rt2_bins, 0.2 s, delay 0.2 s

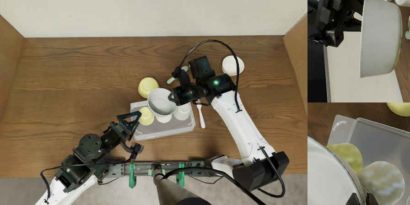R 277 -59 243, 10 59 -80, 43 -76 -50, 6. L 176 71 306, 66 -72 -21, -13 16 -98, 83. Camera 33 15 910, 32 0 -95, -1 -100 0

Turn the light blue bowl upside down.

0 128 128 128 128 128 127 255 128 128 128 128 129 128 25
